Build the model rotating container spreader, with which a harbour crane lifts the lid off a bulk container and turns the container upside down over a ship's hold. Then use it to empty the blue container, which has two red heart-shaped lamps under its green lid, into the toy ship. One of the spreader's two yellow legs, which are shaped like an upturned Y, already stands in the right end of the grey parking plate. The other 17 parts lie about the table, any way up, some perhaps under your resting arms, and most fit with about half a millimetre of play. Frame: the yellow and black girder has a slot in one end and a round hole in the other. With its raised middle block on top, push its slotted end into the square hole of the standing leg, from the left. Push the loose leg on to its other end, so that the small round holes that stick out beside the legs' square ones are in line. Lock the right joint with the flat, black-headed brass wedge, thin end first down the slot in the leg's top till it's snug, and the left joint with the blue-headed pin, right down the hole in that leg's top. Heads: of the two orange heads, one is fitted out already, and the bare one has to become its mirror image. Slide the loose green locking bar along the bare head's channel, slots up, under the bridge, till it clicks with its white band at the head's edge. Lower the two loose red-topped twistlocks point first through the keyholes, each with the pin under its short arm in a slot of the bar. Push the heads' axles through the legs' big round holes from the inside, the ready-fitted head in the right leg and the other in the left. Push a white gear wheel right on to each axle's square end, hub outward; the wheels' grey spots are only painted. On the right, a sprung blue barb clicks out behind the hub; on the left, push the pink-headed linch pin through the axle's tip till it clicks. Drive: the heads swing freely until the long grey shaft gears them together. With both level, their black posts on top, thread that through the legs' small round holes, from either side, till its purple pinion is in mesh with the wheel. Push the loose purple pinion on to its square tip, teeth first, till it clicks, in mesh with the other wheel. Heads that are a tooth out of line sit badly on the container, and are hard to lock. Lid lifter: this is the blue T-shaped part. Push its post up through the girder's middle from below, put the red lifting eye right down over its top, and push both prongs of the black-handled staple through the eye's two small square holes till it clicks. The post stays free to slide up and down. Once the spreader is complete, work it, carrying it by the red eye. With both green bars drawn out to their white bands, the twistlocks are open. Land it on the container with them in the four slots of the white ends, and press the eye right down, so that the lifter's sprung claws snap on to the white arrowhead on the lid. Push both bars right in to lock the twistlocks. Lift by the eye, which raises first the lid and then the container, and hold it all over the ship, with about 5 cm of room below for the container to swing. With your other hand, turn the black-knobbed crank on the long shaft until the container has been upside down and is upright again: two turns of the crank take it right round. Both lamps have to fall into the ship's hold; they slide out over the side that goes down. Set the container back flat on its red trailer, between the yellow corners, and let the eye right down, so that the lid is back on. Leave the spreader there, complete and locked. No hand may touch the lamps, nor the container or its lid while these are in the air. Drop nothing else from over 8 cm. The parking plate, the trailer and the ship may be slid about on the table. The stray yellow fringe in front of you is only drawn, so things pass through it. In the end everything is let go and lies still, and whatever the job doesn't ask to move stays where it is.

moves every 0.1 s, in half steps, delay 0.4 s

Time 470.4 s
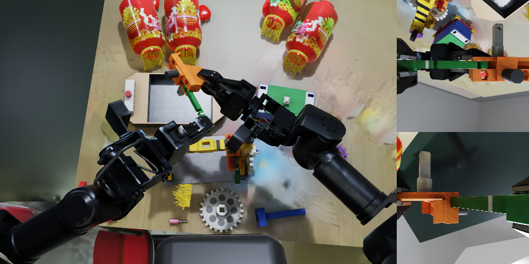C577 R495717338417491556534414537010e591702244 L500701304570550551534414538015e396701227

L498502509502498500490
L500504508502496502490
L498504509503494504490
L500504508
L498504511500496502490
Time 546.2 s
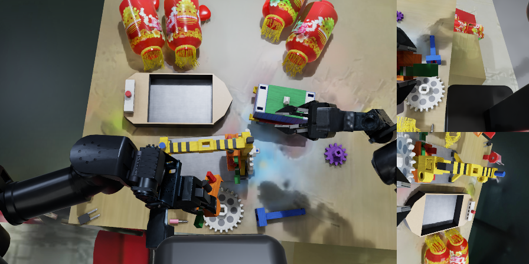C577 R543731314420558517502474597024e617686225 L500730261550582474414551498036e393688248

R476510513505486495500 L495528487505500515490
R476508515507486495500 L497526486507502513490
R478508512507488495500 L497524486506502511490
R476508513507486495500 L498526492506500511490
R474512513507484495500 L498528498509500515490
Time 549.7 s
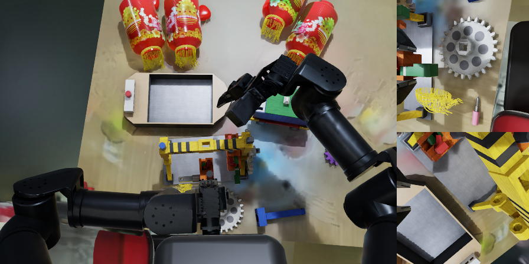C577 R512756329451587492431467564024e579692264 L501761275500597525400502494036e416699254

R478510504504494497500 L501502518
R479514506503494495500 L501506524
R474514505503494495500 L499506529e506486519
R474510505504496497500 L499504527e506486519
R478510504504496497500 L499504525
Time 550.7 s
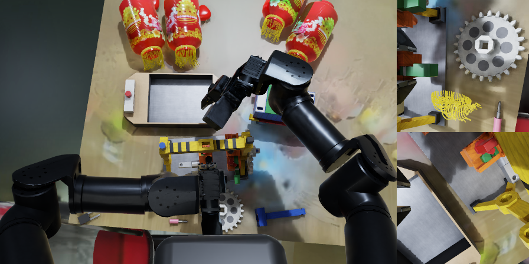C577 R502764332460591493423470556024e567690269 L500764285500597526400501493036e417696259

R503498504 L503502516
L501502514
L500502512
L500502512
L502502510e506492511
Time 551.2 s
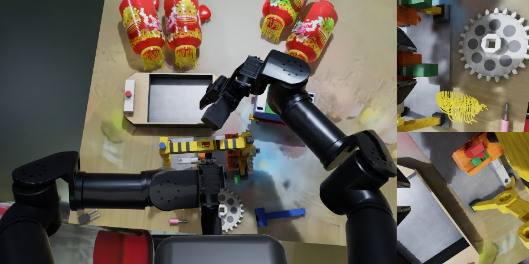C577 R501764331460591493422470556024e567689270 L500765288500597526400501493036e417695260

L502500510
L502500508
L499500504
L496500501
L494500499
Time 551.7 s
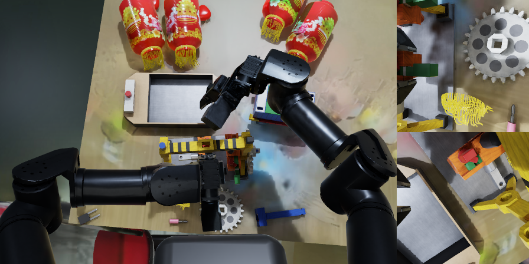C577 R501764332460591493422470555024e567688270 L500766290500597526400502493036e418694261

L492500500
Re505490507 L494500499
Re505490507 L494500499
R509502502 L494500499
R504500501 L492500500
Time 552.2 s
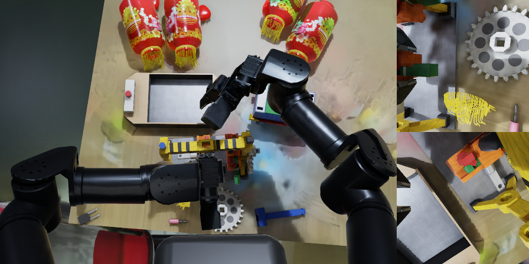C577 R501764332460591493422470555024e567688270 L500766291500597526400502493036e417693262

L492500500
L494500499
L496500501
hold
hold
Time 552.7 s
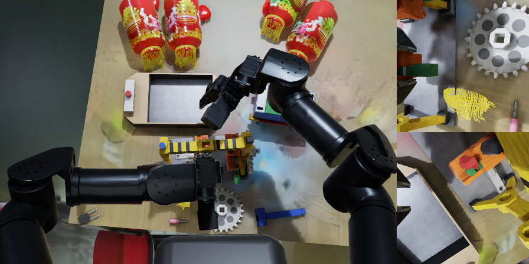C577 R501763332460591493422470555024e567687271 L498766291500597526400502493036e416693262

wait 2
L496498501501500504490
L494496499
L494498499
L494500499
L490500500
L492500500
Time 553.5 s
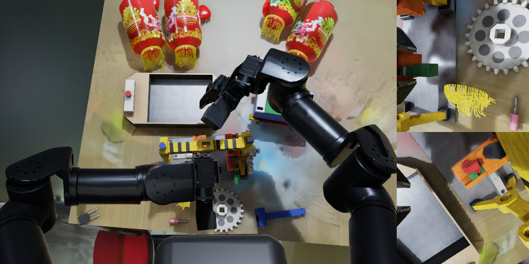C577 R501763332460591493422470555024e568687271 L497766291499596526400500493036e415693262

L492500500
L494500499
L494500499
L494500499
L494500501
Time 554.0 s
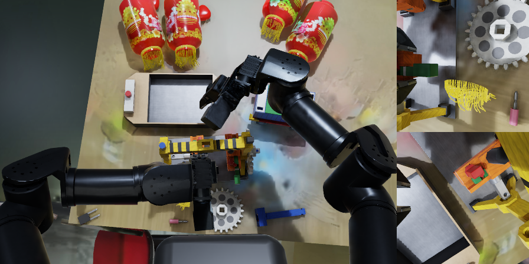C577 R501763332460591493422470555024e568687271 L495766291498596526400500493036e414692261

hold
hold
hold
hold
L498500498498502500490
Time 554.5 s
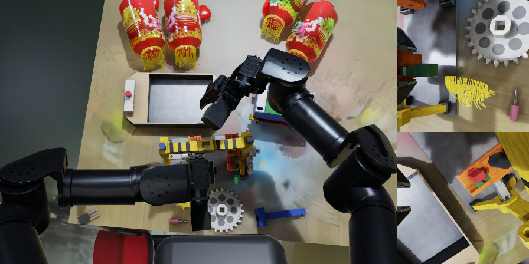C577 R501763332460591493422470555024e568687271 L494765291498596526400500493036e413692261

L496500499
L488500500
L484500499
L482500499
L482500499
L481500498
L479500498
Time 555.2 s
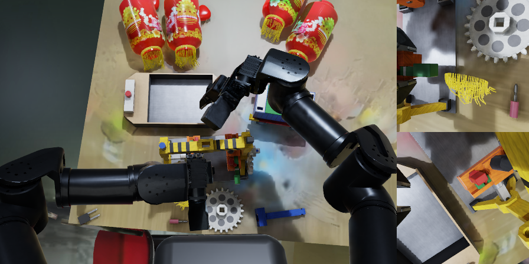C577 R501763332460591493422470555024e568687271 L492766290498597526400500494036e411691261

L479500498
L480500500
L482500499
L484500499
L487500498
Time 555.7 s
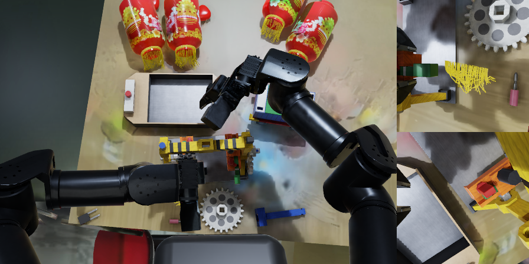C577 R501763332460591493422470555024e568687271 L487765290498597526400500494036e407690259

L490500500
L490500500
L488500500
L490500500
L492500500
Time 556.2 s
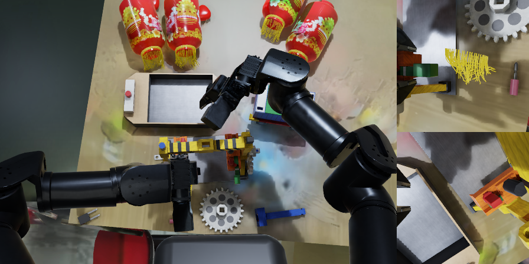C577 R501763332460591493422470555024e568687271 L484765290498597526400500494036e404688258

L492500500
L494500499
hold
hold
hold
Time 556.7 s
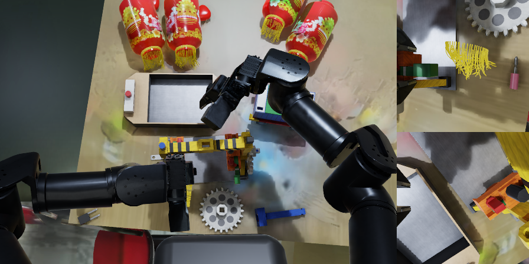C577 R501763332460591493422470555024e568687271 L481765290498597525400500494036e402688257

L500500500500500500516
L500500500500500500516
L500500500500500500514
hold
hold
hold
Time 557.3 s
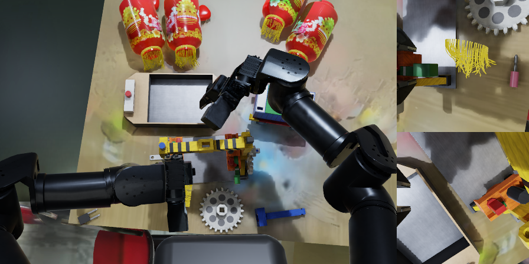C577 R501763332460591493422470555024e568687271 L481765290498597526400500494041e402687257

hold
L499490496
L501478494
L500460492
L502450489
L490452490
L480458490
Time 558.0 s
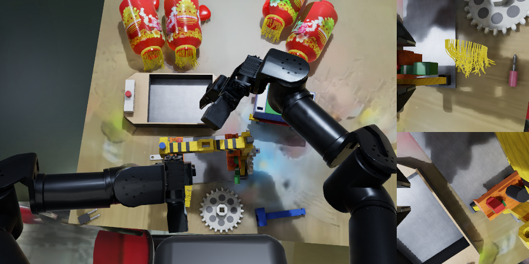C577 R501763332460591493422470555024e568687271 L481764289498597526400500494050e401687257

L452474493504504499500
L436486494506508497500
L444496495
L447502492504510497500
L440508487507518495500
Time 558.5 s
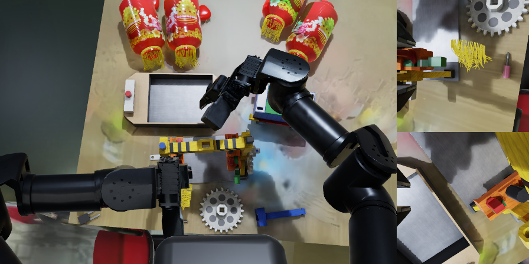C577 R501763332460591493422470555024e568687271 L478754286499597526400500495050e396683255

L437510488506514499500
L451514479507520497500
L461516475511528492500
L470522463509532494500
L488524458509534496500
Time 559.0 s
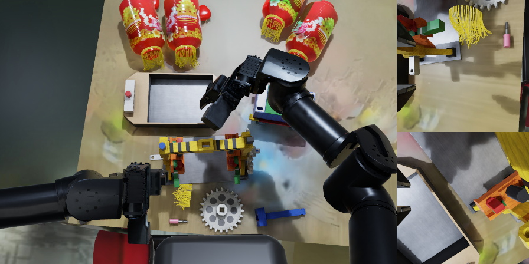C577 R501763332460591493422470555024e568687271 L463754285506595531400504506050e383674245

L513526451509534496500
L526528446509534496500
L544528443507534497500
L552528445506530499500
L545520459504522497500
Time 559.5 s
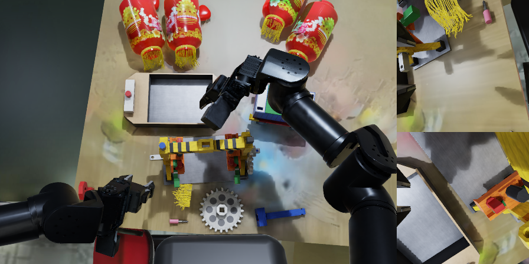C577 R501763332460591493422470555024e568687271 L458758279520590538406507534050e376668236

L548520462502520500500
L556522465502520502500
L566520463502520500500
L567518469502516502500e540552519
L570516472502514502500e547556519
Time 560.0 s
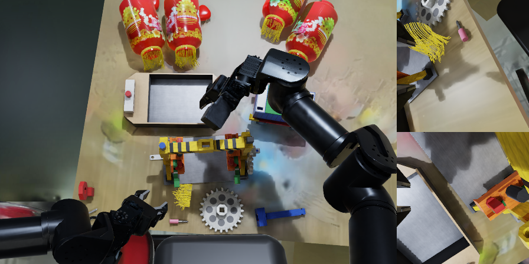C577 R501763332460591493422470555024e568687271 L467763269531587538417506556050e377672236

L575514475502512500500
L546510485502508500500
L546506487500506500500
L551508488500506502500
L559506487
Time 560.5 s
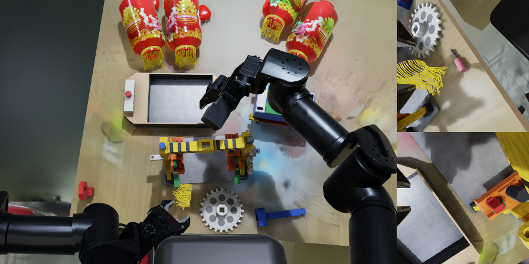C577 R501763332460591493422470555024e568687271 L484767261536586536427502569050e387684242

L543506492500504502500
L535504493
L530500496
L524500497
L520502498
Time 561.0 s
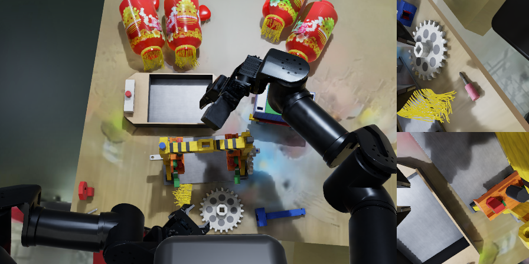C577 R501763332460591493422470555024e568687271 L495769258537586535431501572050e396691247

L516502499
L514502497
L512502498
L512500498500502500500
L512500498
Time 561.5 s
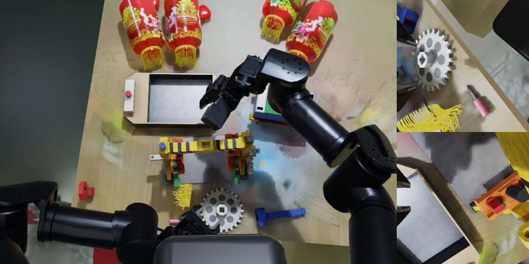C577 R501763332460591493422470555024e568687271 L502770258537586534432500573050e402695249

L510500498
L504500499
hold
hold
hold
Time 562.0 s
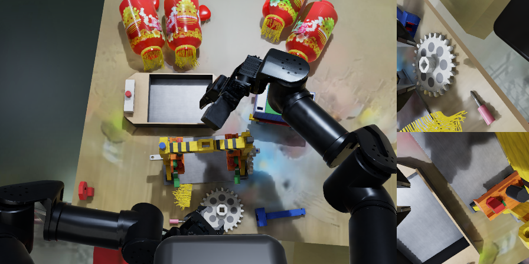C577 R501763332460591493422470555024e568687271 L505770257537586534433500574050e405697250

L507516507
L514530511
L517536515
L517538513498500502500
L514536511
L516532509
L514530509
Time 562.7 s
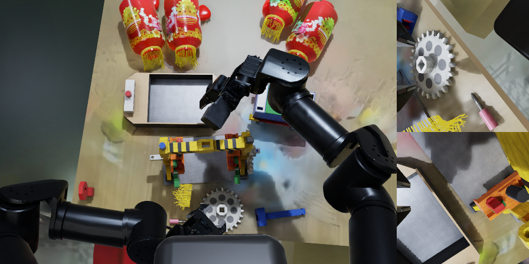C577 R501763332460591493422470555024e568687271 L506773258537586534432500574050e407698250

L514528508
L509522504
L506514501
L506510501
L506508501
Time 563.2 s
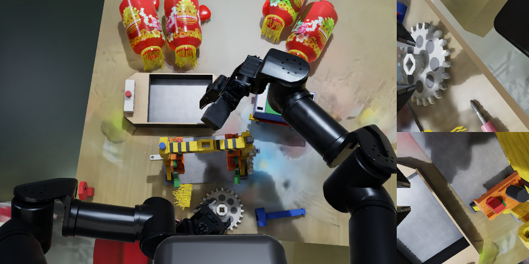C577 R501763332460591493422470555024e568687271 L510782262536587534432499574050e413700251

L504506499500500498460
L504502497500500498460
L501502496500500500460
L500502498500500500471
L500502498500500500471
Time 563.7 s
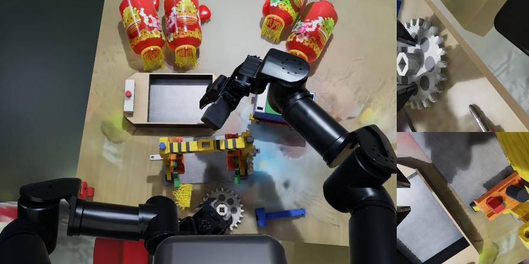C577 R501763332460591493422470555024e568687271 L511785263536587534432500574045e415702251

L500502498500500500471
L500492498
L500482498
L500464498
L501452504
L503448506
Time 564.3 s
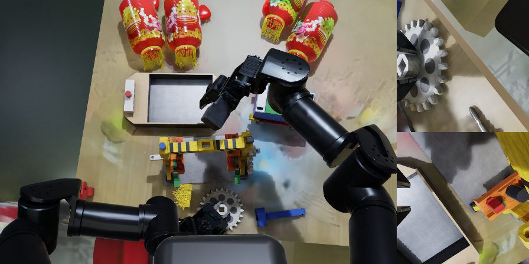C577 R501763332460591493422470555024e568687271 L511785263537587534432500574030e415701251

L503448506
L501468504
L501488504
hold
hold
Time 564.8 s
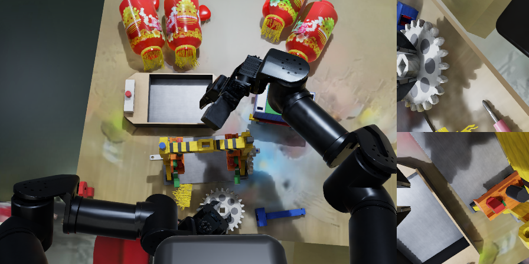C577 R501763332460591493422470555024e568687271 L511775262536587533432500574030e413699252

hold
L478492500
L455484501498500500490
L437484500492496500490
L431486499488494500490
L427488502488492500490
L454492503492494500490
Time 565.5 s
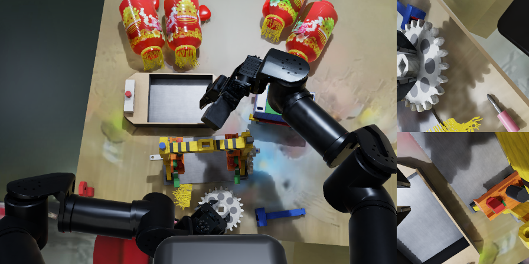C577 R501763332460591493422470555024e568687271 L509771263537587533432500574030e410697252

L453494501490492500490
L443494499484490499490
L431496503484490499490
L431498501479488498490
L428502498473484497490
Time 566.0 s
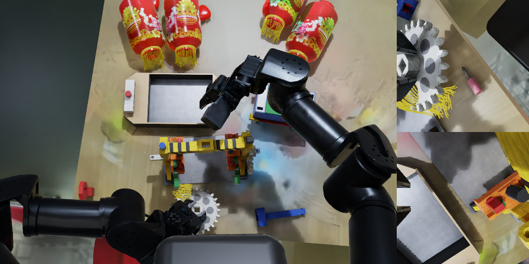C577 R501763332460591493422470555024e568687271 L493769262535590527429507570030e396689249

L446502504482486499490
L450504504481484498490
L448504494472482493490
L439506500471478496490
L446504504470478494490
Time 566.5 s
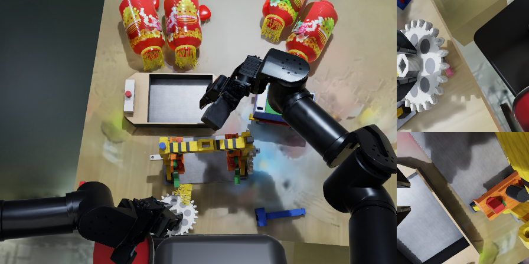C577 R501763332460591493422470555024e568687271 L477769261535593512422521559030e385680244

L454502505472476491490
L456502506474476491490
L462500505473476489490
L465500509473474489490
L470500512475474488490
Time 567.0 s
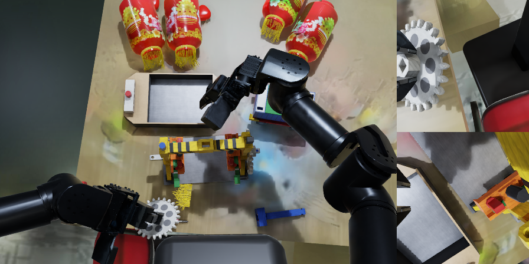C577 R501763332460591493422470555024e568687271 L465769259540591495416539538030e379673239

L472498514477474488490
L475496517477472486490
L475496519479472486490
L476496523481472485490
L478496523481470485490
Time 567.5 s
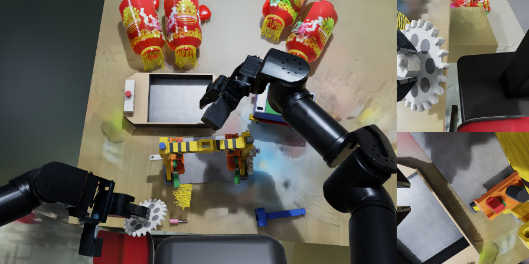C577 R501763332460591493422470555024e568687271 L458769260552584483416554507030e377670237

L477496527481470485490
L477496529481470485490
L480496534485468485490
L483496536486468482490
L479496537486468482490
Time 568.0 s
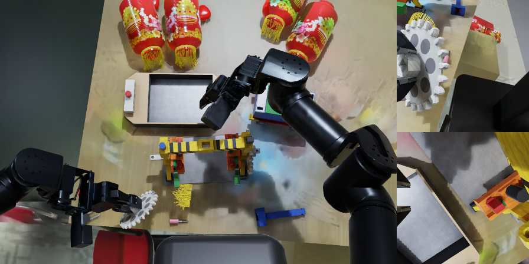C577 R501763332460591493422470555024e568687271 L453766265568572484427564476030e376669236

L479498541487468484490
L480500543489468484490e507522493
L480500543491466483490e507522493
L480502545493464483490
L482504544493466485490
